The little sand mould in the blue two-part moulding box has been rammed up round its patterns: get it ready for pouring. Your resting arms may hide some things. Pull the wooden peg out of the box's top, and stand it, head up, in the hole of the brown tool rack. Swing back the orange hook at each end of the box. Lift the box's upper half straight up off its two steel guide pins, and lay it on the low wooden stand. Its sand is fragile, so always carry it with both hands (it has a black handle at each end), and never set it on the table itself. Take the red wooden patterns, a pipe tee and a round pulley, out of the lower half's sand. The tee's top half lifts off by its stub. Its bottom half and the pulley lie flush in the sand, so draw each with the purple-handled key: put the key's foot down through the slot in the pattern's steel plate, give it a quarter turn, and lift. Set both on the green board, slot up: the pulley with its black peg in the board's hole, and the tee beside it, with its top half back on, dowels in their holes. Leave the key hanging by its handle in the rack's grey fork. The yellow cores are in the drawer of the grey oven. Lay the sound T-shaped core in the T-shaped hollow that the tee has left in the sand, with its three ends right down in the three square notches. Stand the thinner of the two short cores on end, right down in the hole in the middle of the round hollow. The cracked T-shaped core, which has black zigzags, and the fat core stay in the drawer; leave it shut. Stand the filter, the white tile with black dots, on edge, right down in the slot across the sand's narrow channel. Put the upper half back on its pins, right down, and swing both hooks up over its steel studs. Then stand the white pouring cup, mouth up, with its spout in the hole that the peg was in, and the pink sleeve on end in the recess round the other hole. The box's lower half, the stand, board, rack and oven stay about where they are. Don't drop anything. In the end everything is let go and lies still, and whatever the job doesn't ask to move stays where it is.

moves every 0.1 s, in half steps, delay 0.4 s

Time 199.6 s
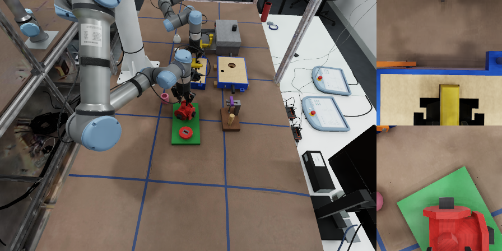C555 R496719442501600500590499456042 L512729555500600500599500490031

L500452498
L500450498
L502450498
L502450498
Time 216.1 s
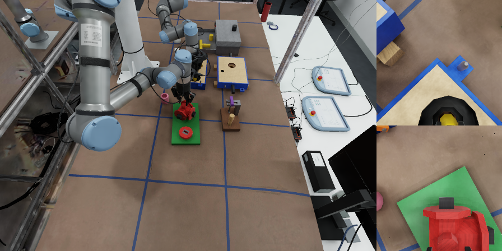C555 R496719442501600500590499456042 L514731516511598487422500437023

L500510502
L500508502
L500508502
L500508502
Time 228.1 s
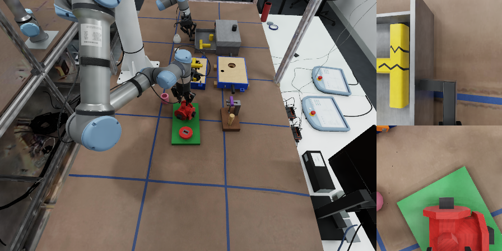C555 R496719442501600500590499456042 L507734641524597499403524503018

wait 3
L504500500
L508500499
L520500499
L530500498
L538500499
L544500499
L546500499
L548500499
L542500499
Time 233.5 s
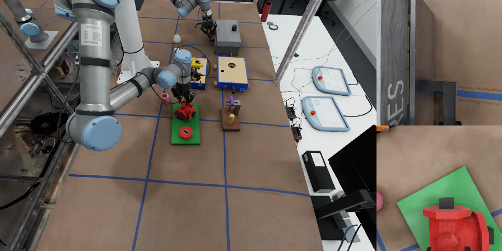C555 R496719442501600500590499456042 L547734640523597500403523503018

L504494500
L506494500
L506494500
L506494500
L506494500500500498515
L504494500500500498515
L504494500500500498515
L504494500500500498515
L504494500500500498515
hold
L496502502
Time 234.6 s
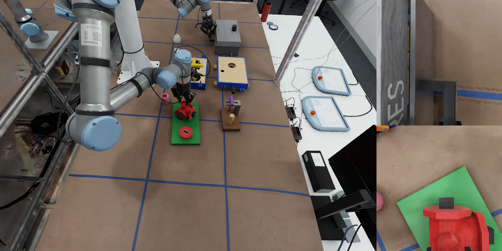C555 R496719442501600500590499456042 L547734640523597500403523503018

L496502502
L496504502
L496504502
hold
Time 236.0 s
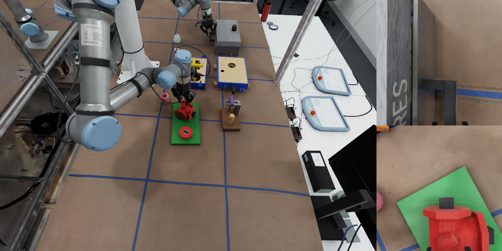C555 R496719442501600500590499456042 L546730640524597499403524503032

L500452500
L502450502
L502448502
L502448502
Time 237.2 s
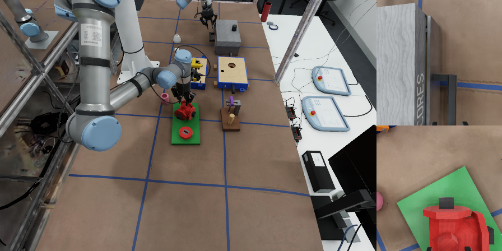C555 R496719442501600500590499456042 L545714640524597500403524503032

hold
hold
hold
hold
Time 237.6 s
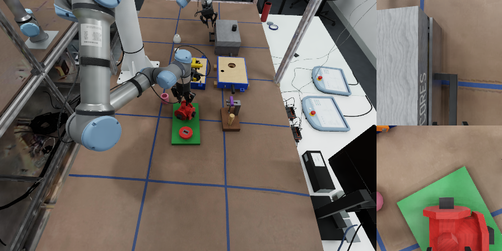C555 R496719442501600500590499456042 L545713641524597499403524503032

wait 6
L500502498
L496504498500496500500
L492510497500492500500
L486516495502486500500
L480524493502480498500
L473530492504476498500
L465536490504470496500
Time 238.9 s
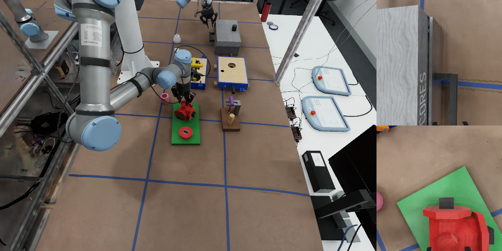C555 R496719442501600500590499456042 L545714640524597500403524503032

L459542491504466496500
L453546489504460494500
L447550488505456492500
L441552486505454488500
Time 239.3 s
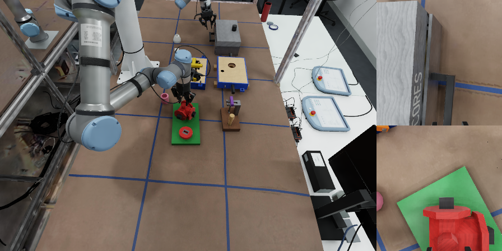C555 R496719442501600500590499456042 L543717640525597503403525494032

L435552484505450486500
L429552485503448484500
L425550483501448480500
L421548483501446478500
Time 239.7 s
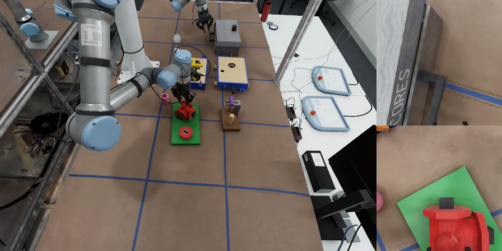C555 R496719442501600500590499456042 L537723638526596509406528479032

L419546481498446474500
L414542480496446472500
L412538478494446470500
L410534476490448467500
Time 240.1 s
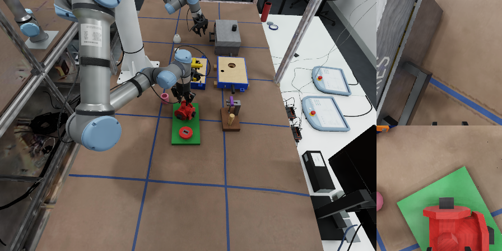C555 R496719442501600500590499456042 L528729637530594517415534460032

L408528474488450465500
L408524472483452463500
L408518470481454463500
L408512468477456461500
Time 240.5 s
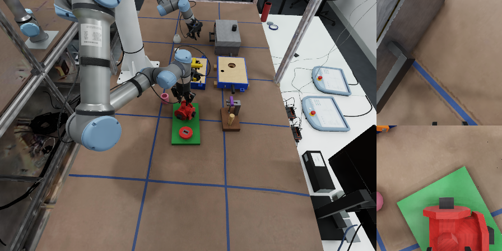C555 R496719442501600500590499456042 L518735634536590523431543441032

L407508466473458462500
L407504464471460462500
L409500460467464464500
L409496458466466466500
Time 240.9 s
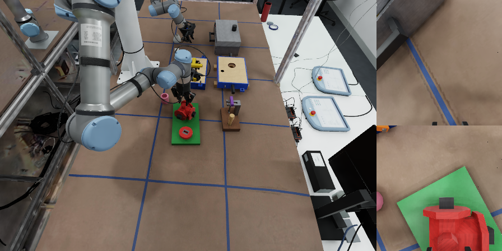C555 R496719442501600500590499456042 L507738631545586526452547426032

L411492458462470467500
L413488458460472469500
L417484458460474471500
L419482457458476475500
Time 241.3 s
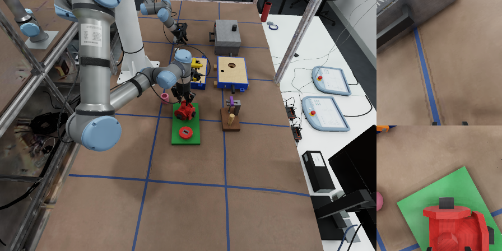C555 R496719442501600500590499456042 L495739626554581524472544414032

L423482457458478477500
L427480459461482481500
L431480461463484482500
L437480464465486484500
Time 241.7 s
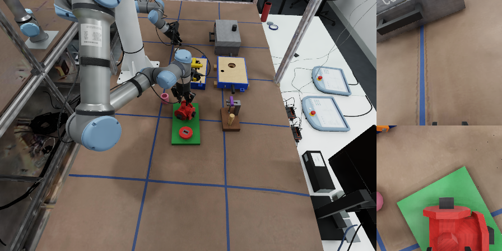C555 R496719442501600500590499456042 L485738621562576518488531406032

L444482468467488488500
L450482471471490490500
L458484477475492492500
L467486480480494493500
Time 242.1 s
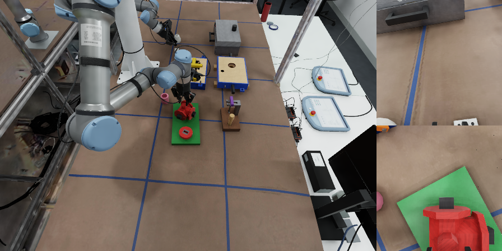C555 R496719442501600500590499456042 L476735616567573510497516401032

L477490488486496495500
L485494491490498497500
L494496494
L498496498
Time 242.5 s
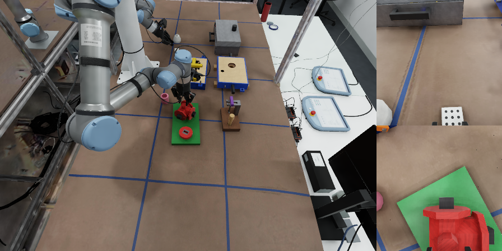C555 R496719442501600500590499456042 L470734613570571505502505400032

hold
hold
hold
hold
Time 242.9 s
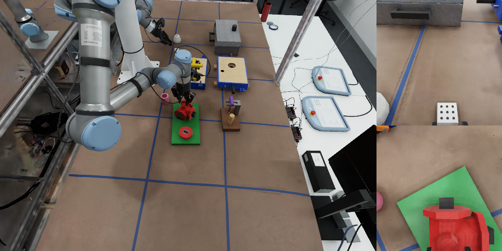C555 R496719442501600500590499456042 L468733612571571502503501400032

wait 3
L504512500500500500526
L508524499500500500526
L512534499500498500526
L514542499500498500526
L518544499500498500519
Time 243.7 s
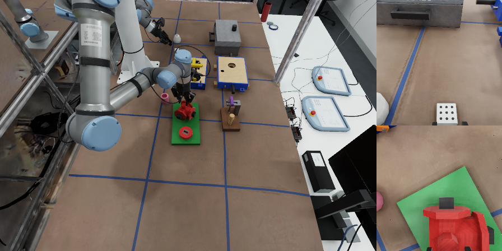C555 R496719442501600500590499456042 L469733612571571502503500400032

L520544501500500500505
L522542501
L526538500
L526534500
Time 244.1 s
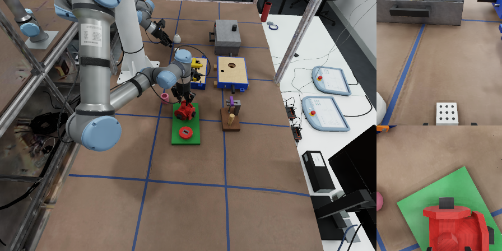C555 R496719442501600500590499456042 L470737612571570502503500400059

L524530500
L520524501
L516520501
L514516501
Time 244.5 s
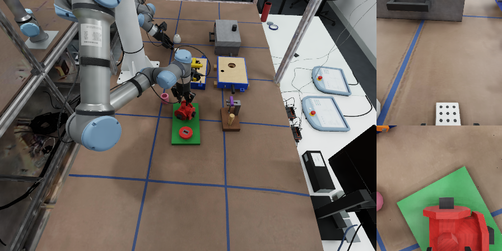C555 R496719442501600500590499456042 L473741612571570502503500400058

L512514499
L508510499
L506508500
L504504500502500502460
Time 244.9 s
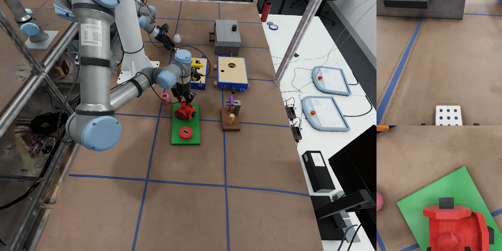C555 R496719442501600500590499456042 L475744612571570502503500400058

L502504500502500502460
L500502500502500500460
hold
L500502500500500500460
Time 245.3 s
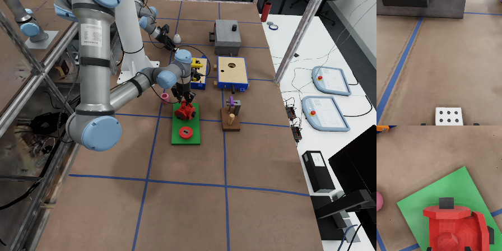C555 R496719442501600500590499456042 L476745612571571502503500400058

L500502500500498500463
L500502500500500500466
L500502500500500500466
L500502500500500500466
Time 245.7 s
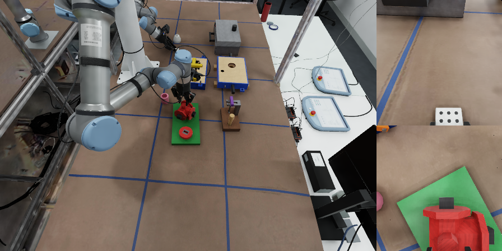C555 R496719442501600500590499456042 L476745612571571502503500400034

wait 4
L498492502
L498484502
L498472502
L498462500
L498456500
L500456500
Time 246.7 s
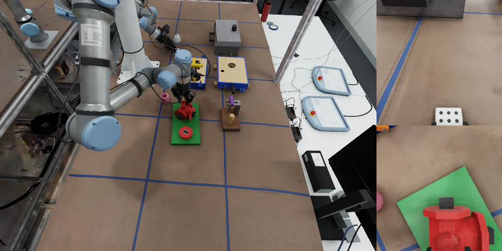C555 R496719442501600500590499456042 L476745612571571503503501400034

L500466500
L500478502
L500486502
L500492502
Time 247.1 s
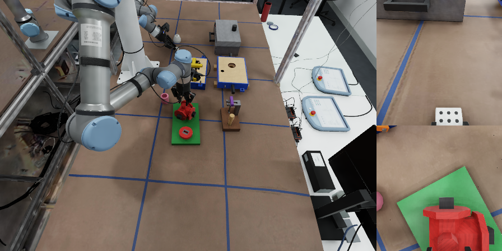C555 R496719442501600500590499456042 L476740612571571503503501400034

L500496500
hold
hold
hold
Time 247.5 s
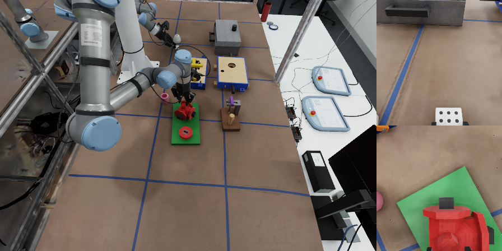C555 R496719442501600500590499456042 L476738612571571503503501400034

hold
L500502498500500502490
L500504494504498506490
L501508486511498513490
L502510474518496523490
L503510462524496530490
L503504450529496540490
L500496438531496548490
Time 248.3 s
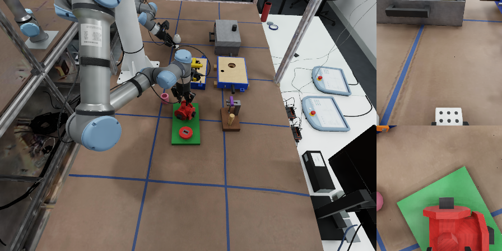C555 R496719442501600500590499456042 L476738612570572503503501400034

L497480428532498556490
L494464416528500562490
L492442408525502566490
L489422402519504569490
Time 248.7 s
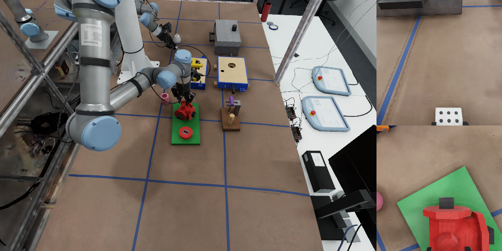C555 R496719442501600500590499456042 L476739607559580513504513401034

L485404399513504569490
L483390397507506568490
L481380401500506564490
L482378407496506558490
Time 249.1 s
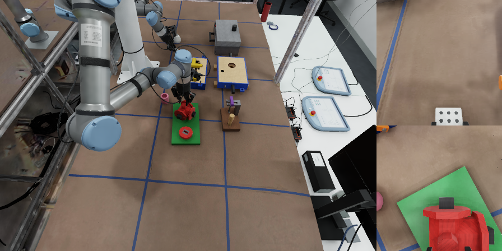C555 R496719442501600500590499456042 L476735597537590523499525403034

L482384417493506551490
L485398431493506541490
L488422449494504530490
L492446466495502520490
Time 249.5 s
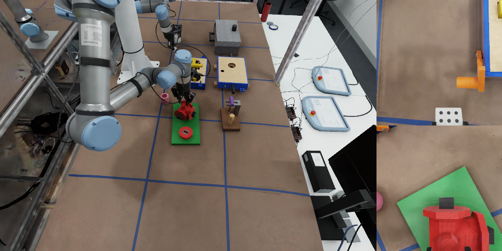C555 R496719442501600500590499456042 L474722585511596525490527404034

L497468480497502512490
L499482488498500506490
L500490494
L500496496
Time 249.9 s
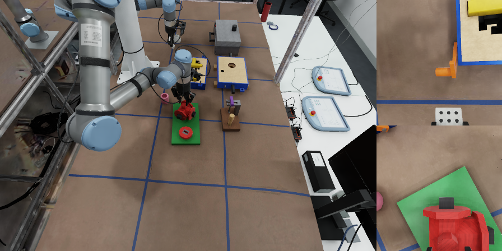C555 R496719442501600500590499456042 L472711578496597523483522404034

hold
hold
L503504492498500502490
L510518471499500508490
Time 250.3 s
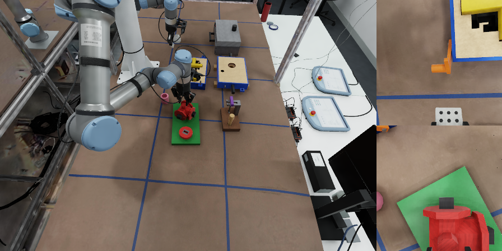C555 R496719442501600500590499456042 L471709577493597522483521404034

L522536440495498516490
L538554405492496527490
L557564372488494535490
L580568348483494541490
L601562335477492546490
L619550334473492546490
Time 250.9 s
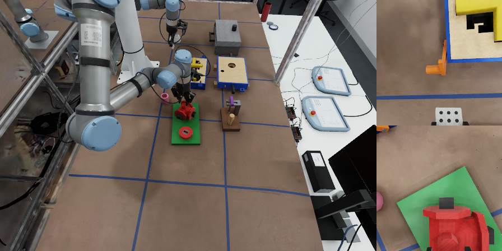C555 R496719442501600500590499456042 L473711572489597521482519403034

L630534341471492546490
L631518359469492540490
L618504384472494534490
L594498415478496526490
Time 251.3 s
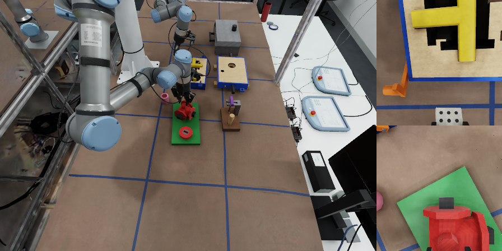C555 R496719442501600500590499456042 L482719553471595513483508402034

L562496446485498515490
L538496469491498509490
L519498485494498504490
L510500493
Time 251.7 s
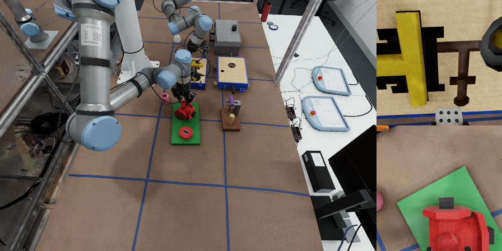C555 R496719442501600500590499456042 L497722537456590501486494401034

L504502498
hold
hold
hold
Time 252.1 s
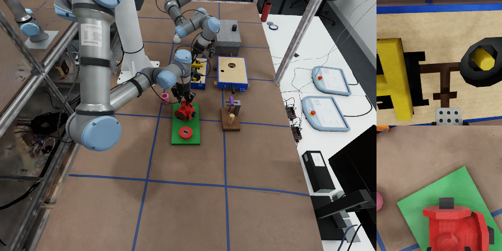C555 R496719442501600500590499456042 L502721533452588497487489401034

hold
hold
L500510502
L500518502
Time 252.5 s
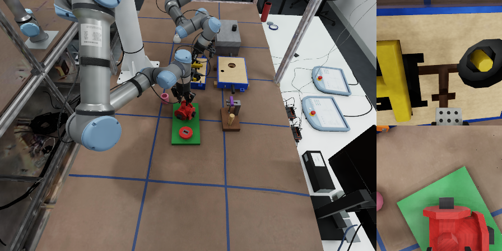C555 R496719442501600500590499456042 L502721533452588496487489401034

L500518502
L500522502
L498524500502502500490
L498524500
L498522500
L498518498
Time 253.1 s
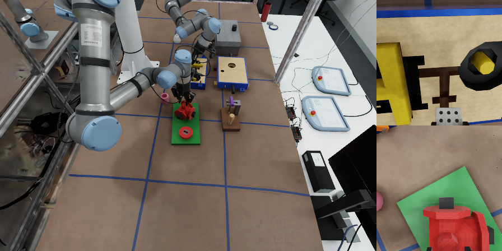C555 R496719442501600500590499456042 L502723533452588496487489401034

L498516496
L498516496
L498512496
L498508496
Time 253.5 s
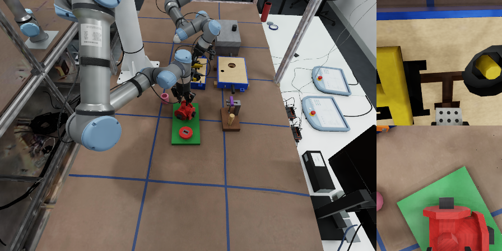C555 R496719442501600500590499456042 L502726534452588497487490401034

L496504498
L494504500
L492502505
L490504507
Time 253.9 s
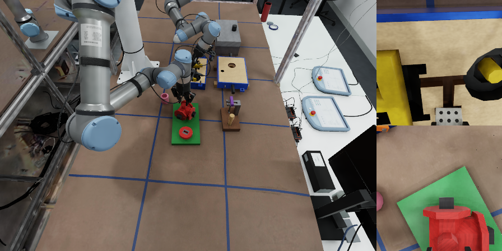C555 R496719442501600500590499456042 L502727533452588497487490401034

L492504507502500506490
L496504504507500512490
L498504500507500514490
L502502500509498517490
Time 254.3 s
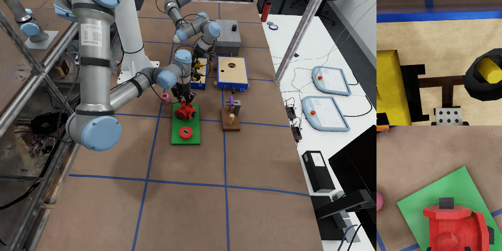C555 R496719442501600500590499456042 L502727533452588497487490401034

L504504498509498517490
L504504498509498519490
L504502498509498515490
L504502498509500515490
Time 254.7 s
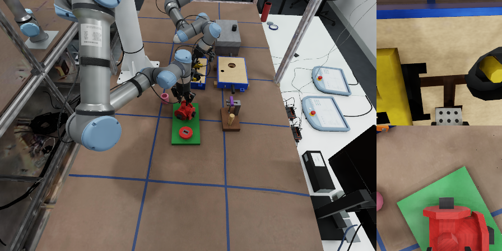C555 R496719442501600500590499456042 L502728534449586499487491401034

L504502498509500515490
L504502498509500515490
L504502498507500516490
L504502498507500516490
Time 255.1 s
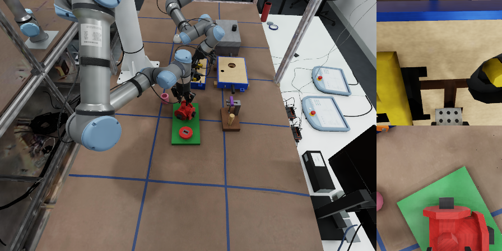C555 R496719442501600500590499456042 L502728534443582502489494401034

L504502496507500516490
L504500496509500515490
L504500496509500515490
L504498496507500512490
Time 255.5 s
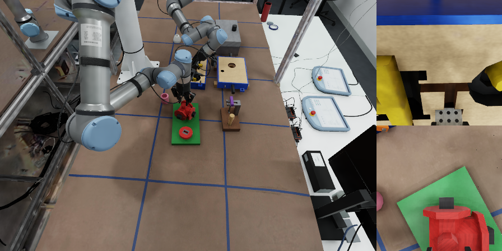C555 R496719442501600500590499456042 L503729533437578504489497401034

L504498496505500508490
L502498498
hold
hold
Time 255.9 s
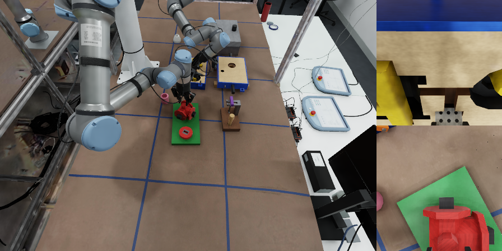C555 R496719442501600500590499456042 L503729533432573507489500401034

hold
hold
hold
L500502498
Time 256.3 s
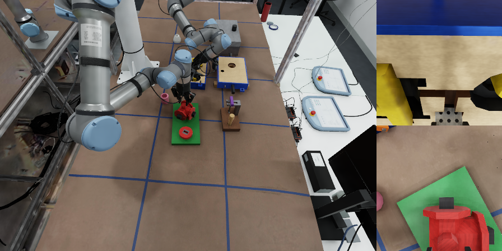C555 R496719442501600500590499456042 L503729533431572508489500401034

L500508498
L500512498
L500516498
L498514500
L498512500
L498508500500500500516
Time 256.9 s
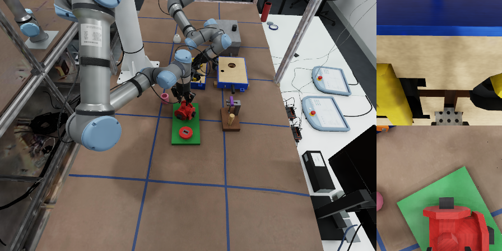C555 R496719442501600500590499456042 L504729533431572508489500401034

L498506500500500500516
L498504500500500500516
L498504500500500500516
L498502500500500500516
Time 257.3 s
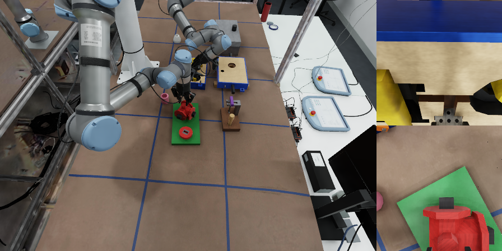C555 R496719442501600500590499456042 L504731533431572508489500401034

hold
hold
hold
hold
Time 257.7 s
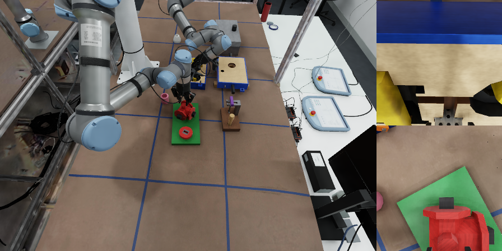C555 R496719442501600500590499456042 L504731533431572508489500401050

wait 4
L500488500
L500476500
L500464500
L502456500
L504452500
L504450500
L504450502
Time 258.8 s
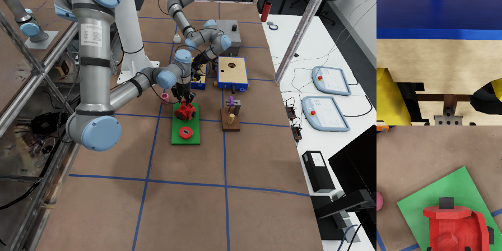C555 R496719442501600500590499456042 L503729533431572508489500401050

L504450500
L504448500
L504448500
L504448500
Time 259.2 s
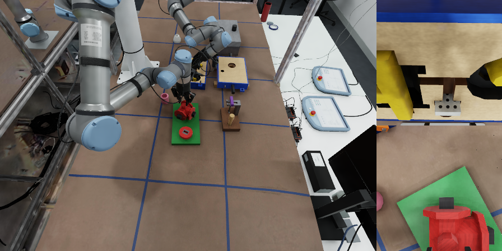C555 R496719442501600500590499456042 L503724533431572508489501401050

L502446498
L502446496
L502458496
L504470496
